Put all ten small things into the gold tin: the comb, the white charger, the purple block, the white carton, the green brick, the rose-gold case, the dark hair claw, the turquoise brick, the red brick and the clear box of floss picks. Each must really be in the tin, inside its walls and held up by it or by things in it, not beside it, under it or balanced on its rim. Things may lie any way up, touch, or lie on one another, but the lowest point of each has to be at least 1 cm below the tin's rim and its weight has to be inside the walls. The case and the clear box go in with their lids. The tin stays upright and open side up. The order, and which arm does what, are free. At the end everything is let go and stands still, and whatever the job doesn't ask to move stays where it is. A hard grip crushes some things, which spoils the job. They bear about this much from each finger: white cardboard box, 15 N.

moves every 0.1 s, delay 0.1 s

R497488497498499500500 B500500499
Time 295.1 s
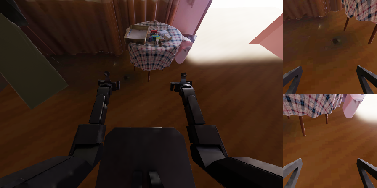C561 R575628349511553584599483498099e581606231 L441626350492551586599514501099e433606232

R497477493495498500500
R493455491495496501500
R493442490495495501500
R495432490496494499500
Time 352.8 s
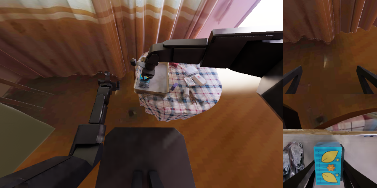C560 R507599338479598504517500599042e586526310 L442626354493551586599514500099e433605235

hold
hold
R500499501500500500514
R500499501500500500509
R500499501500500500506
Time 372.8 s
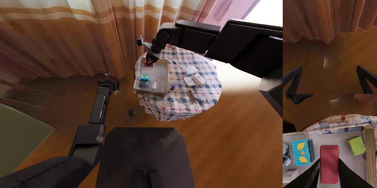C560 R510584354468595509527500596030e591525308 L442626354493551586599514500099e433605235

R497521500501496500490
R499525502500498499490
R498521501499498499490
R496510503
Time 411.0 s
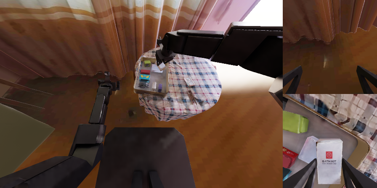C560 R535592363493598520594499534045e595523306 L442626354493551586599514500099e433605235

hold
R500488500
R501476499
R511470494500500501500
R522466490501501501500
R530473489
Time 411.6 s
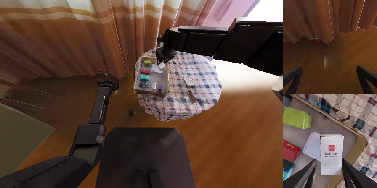C560 R537586359494598518594499535045e598520305 L441626353493551586599514500099e433605235

R534482487500503501500
R532486483
R535488481500502501500
R525488488
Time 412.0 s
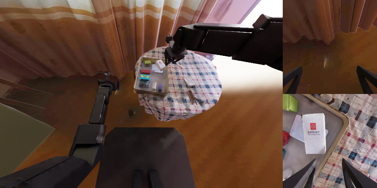C560 R549584353495599516595499532045e608517299 L442626354493551586599514500099e433605235

R524489488500502500525
R527490484500502500525
R537490481500503500514
R530491488500503500500
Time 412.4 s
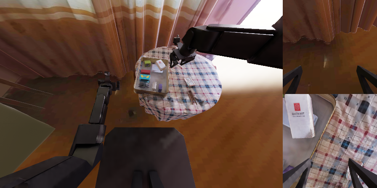C560 R559583347496599515596500529069e616516293 L442626354493551586599514500099e433605235

R526493487
R527493483500502500500
R537494479500503500500e527487471
R529494487e519487478
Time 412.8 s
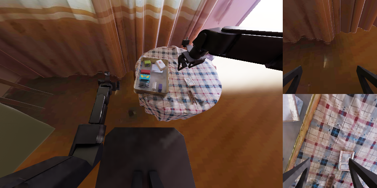C560 R568584340496599514596500527069e624515285 L442626354493551586599514500099e433605235

R525501488500503499500
R522511487
R529519481498503500500
R524527484497504500500
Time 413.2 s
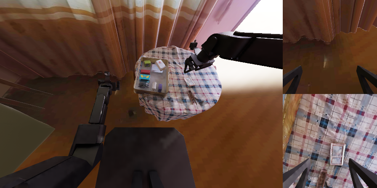C560 R577586337497599514597500525069e628514280 L442626354493551586599514500099e433605235

R513528490497503500500
R506524494498502500500
R505519498
R503513498
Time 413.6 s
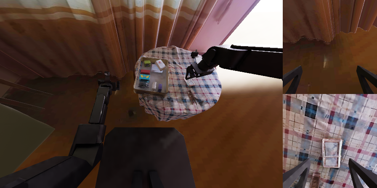C560 R580596334497599513597500523069e630518277 L442626354493551586599514500099e433605235

R502511499498501499500
R501510500
R500510500
R501510499
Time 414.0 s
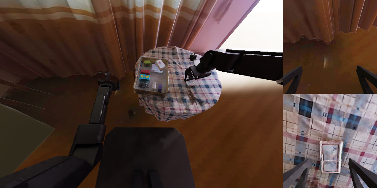C560 R580599334497599511598500522069e630519278 L442626354493551586599514500099e433605235

R501509500e500509500
R501509499e500509500
R499508499499502501500
R499502502
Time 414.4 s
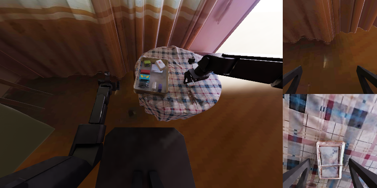C560 R580603333498599510598499522069e629522278 L442626354493551586599514500099e433605235

R499501502
R499501502
R499501502
R499501502
R499501502
R499501502
R499501502
R499501502
R499501502500500501461
R499501502500500501461
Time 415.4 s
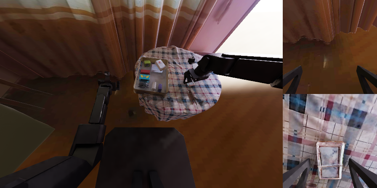C560 R580603333498599510597500523056e629522279 L442626354493551586599514500099e433605235

R502501501500502500474
R502501500500501500488
R501501499500500500488
R501501499500500500488
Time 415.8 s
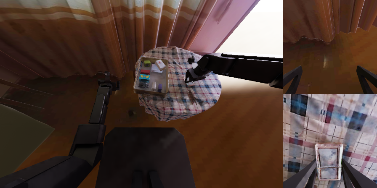C560 R580603334498599511598500522043e629522279 L442626354493551586599514500099e433605235

R501491499
R501481499
R496461501
R491442504502501501490
R479445508505501502490
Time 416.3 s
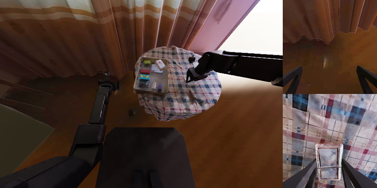C560 R579598332499600506598499520043e629520279 L442626354493551586599514500099e433605235

R471460508505500501490
R463474502501499501490
R467478504502497502490
R469482506503497502490
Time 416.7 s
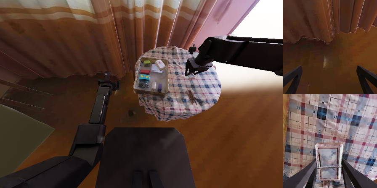C560 R569586334499600509598499517043e624516284 L442626354493551586599514500099e433605235

R468488505
R456489505502498501490
R464489504502498501490
R467490503
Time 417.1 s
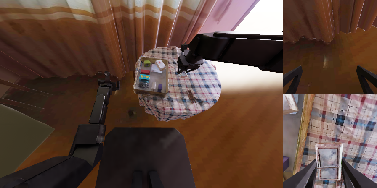C560 R559585335500600509599499515043e618517291 L442626354493551586599514500099e433605235

R467490504502500501490
R457491505502499501490
R467492504e475493517
R471495505501500501490e476495515
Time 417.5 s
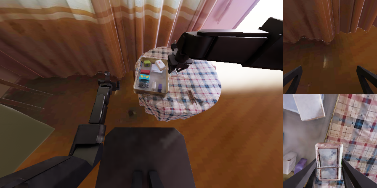C560 R543585335498600509599501516043e607518300 L442626354493551586599514500099e433605235

R472495508
R462496508502501500490
R470497504
R481509504
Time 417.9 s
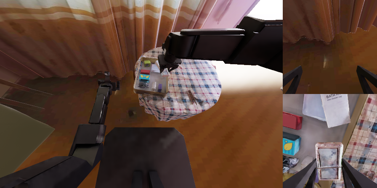C560 R533585337500599510599499513043e598519305 L442626354493551586599514500099e433605235

R489520504501502501490
R489525500
R490512499
R495506502
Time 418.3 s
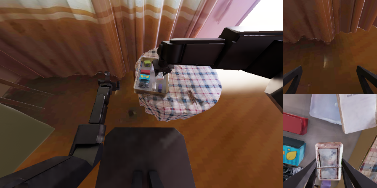C560 R528594337500600509599499511043e593525307 L442626354493551586599514500099e433605235

R500507504
R500511501500501501490
R499509501
R498505503
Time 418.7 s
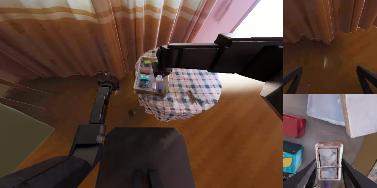C560 R529598338500600510600500510043e592529307 L442626354493551586599514500099e433605235

R498503503
R497503501
R497504501
R497504501501500500490
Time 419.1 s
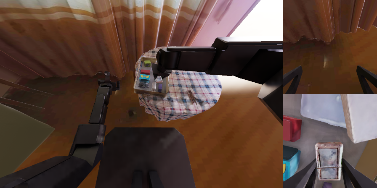C560 R529601338499599510600500509043e592531307 L442626354493551586599514500099e433605235

R497501501
R497498501
R498497501
R499497502
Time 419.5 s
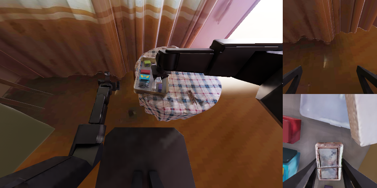C560 R529602338500599510600499509043e591532307 L442626354493551586599514500099e433605235

R499497502
R499497501
R499497501
R498497501
R499497501
R499497501
R499498501
R499498501
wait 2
R499499500500500500514
R500500500500500500511
R500500500500500500508
hold
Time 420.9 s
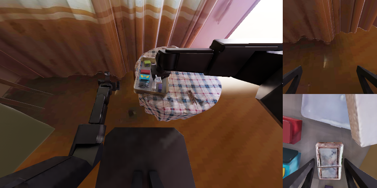C560 R528602338500599511600499509052e591531307 L442626354493551586599514500099e433605235

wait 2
R500487500
R500475500
R502455501
R504444499
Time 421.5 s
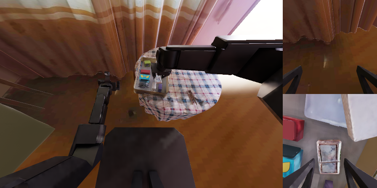C560 R528597338500600510600499509052e592528307 L442626354493551586599514500099e433605235

R516458492501500501500
R531477485499502501500
R540490477497503500500
R527494484
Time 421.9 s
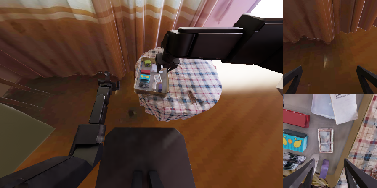C560 R534583334499600510600500508052e597518305 L442626354493551586599514500099e433605235

R524495483498501500500
R529496481
R539496477498502499500
R530497483
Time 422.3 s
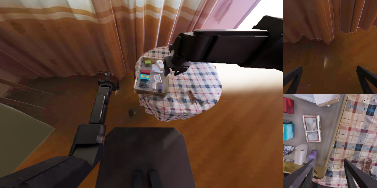C560 R543582327499600508600500507052e607517300 L442626354493551586599514500099e433605235

R526497483499502500500
R530499479
R538500475498502499500
R529501480497502499500e523491478
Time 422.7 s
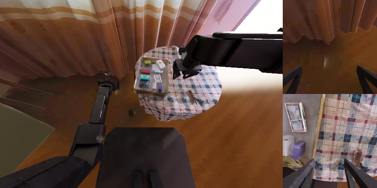C560 R553581321499600507600501505052e616516292 L442626354493551586599514500099e433605235

R526502480497502499500
R531500480
R539501476498503499500
R530501481498503499500
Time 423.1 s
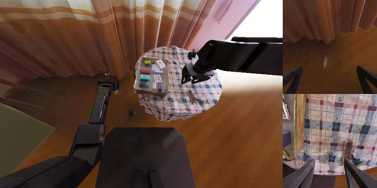C560 R565582312499600503600501503052e626514283 L442626354493551586599514500099e433605235

R522507485
R519513486
R523516483497503499500
R521518481495503499500
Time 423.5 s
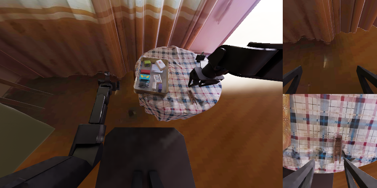C560 R570584309499600505600501503052e631514276 L442626354493551586599514500099e433605235

R513512487497501499500
R509512490497501499500
R506514492
R507515492497502499500
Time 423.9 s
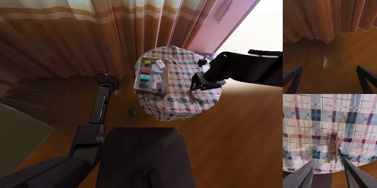C560 R573588306499600503600501503052e633516273 L442626354493551586599514500099e433605235

R508513492497502499500
R508512494498502499500
R509513495498503499500
R509513494497503499500
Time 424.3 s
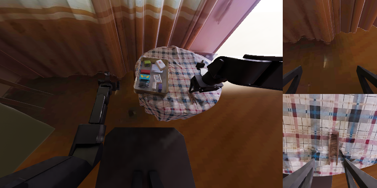C560 R573591306499600503600501503052e633517273 L442626354493551586599514500099e433605235

R509510494497502499500
R508506495
R508505495498502499500
R508505495498502499500
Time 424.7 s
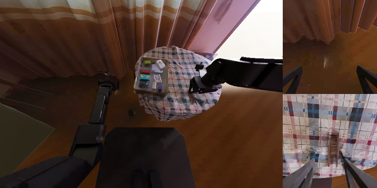C560 R573592305499600502600501503052e633519273 L442626354493551586599514500099e433605235

R508505495498502499500
R508505495498503499500
R506504496
R503502498
R502501499
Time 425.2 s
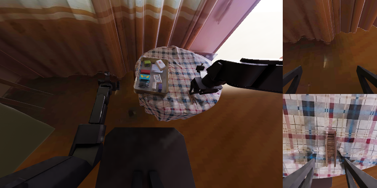C560 R574593304499600501600501501052e634519272 L442626354493551586599514500099e433605235

hold
hold
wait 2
R500508500
R501515499
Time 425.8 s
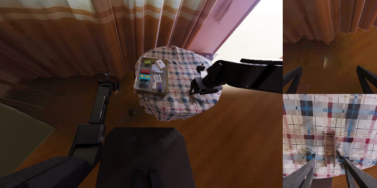C560 R575594305500600501600500501052e634519272 L442626354493551586599514500099e433605235

R501513498
R500510499
R499508501
R498508500
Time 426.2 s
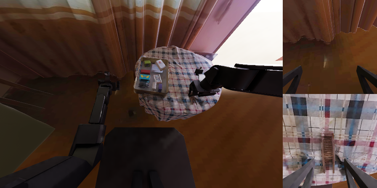C560 R576599304500600500600500500052e634522272 L442626354493551586599514500099e433605235

R497507501
R497507501
R497506501
R496506501
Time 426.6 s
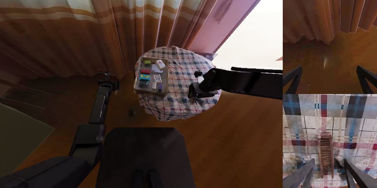C560 R577602303500600500600500499052e634523272 L442626354493551586599514500099e433605235

R496506502
R495504501
R495502502
R495502502
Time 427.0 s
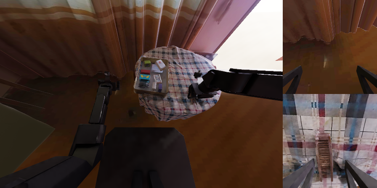C560 R577603303500600500600500499052e634524272 L442626354493551586599514500099e433605235

R495502502
R495502502
R495502502
R495502502
R495502502
R495502502501498500461
R495502502501498500461
R494500501500498500474
R495500500500498500489
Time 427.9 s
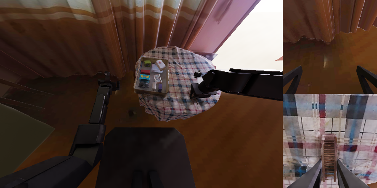C560 R577603304500600500600500499025e634524272 L442626354493551586599514500099e433605235

R494500501500498500489
R494500500500498500489
R494490500
R494481500
R491462504
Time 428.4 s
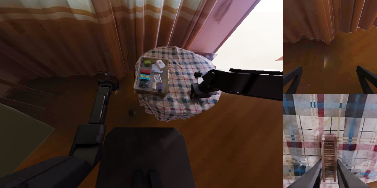C560 R577602302501600498600499499025e634522272 L442626354493551586599514500099e433605235

R486445510503497502490
R471447522504496502490
R458458529504495501490
R450474533504493502490
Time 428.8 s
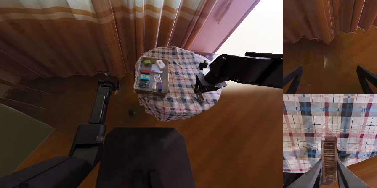C560 R573588305501600497600499499025e632516275 L442626354493551586599514500099e433605235

R456485532503495502490
R465492528
R472492522
R470491521503498501490
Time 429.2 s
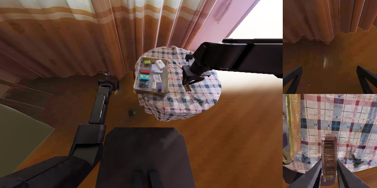C560 R559585315501600498600499503025e620515289 L442626354493551586599514500099e433605235

R468491523502498501490
R460491527502497501490
R469490522502497501490
R471490521502498501490
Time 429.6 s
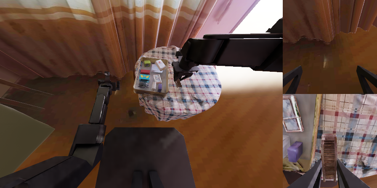C560 R548585323501600498600499505025e610516298 L442626354493551586599514500099e433605235

R468490524503499501490
R459491527503497501490
R468490520502497501490
R473497520e474493513
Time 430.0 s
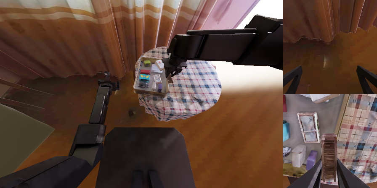C560 R539586329501600498600499506025e601517303 L442626354493551586599514500099e433605235

R473505521502498501490e473498513
R470508521502497500490
R477506513
R487511506
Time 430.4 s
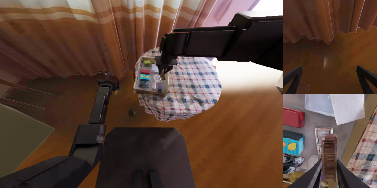C560 R530588337500600500600500507025e593518307 L442626354493551586599514500099e433605235

R493515501
R493516498
R492511498501497500490
R491508499501497500490
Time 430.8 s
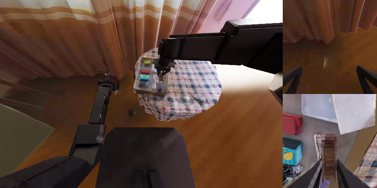C560 R531594338500600500600500507025e591521308 L442626354493551586599514500099e433605235

R491506498
R491506499
R491506499
R491507498
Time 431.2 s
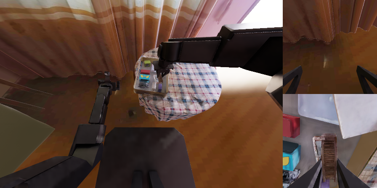C560 R530597338500600500600500507025e591523308 L442626354493551586599514500099e433605235

R491505498
R491502498
R491499500
R491498500
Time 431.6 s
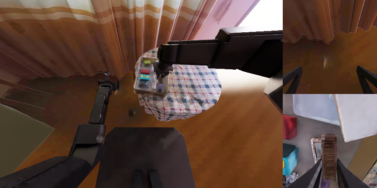C560 R531598337500600500600500507025e591524308 L442626354493551586599514500099e433605235

R491498499
R493498499
R497498500
R498498500
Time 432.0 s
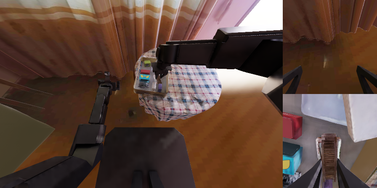C560 R529598337500600500600500509025e590524308 L442626354493551586599514500099e433605235

R498498500
R499498500
hold
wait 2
R500499501500500500514
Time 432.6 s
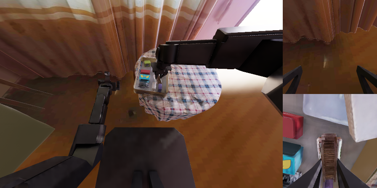C560 R528598337500600500600500509025e589524309 L442626354493551586599514500099e433605235

R500500500500500500509
R500500500500500500506
hold
hold
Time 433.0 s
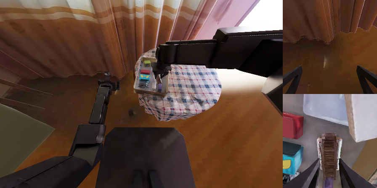C560 R528598337500600500600500509034e589524309 L442626354493551586599514500099e433605235

hold
R500487500
R500475500
R500455503
R500443503
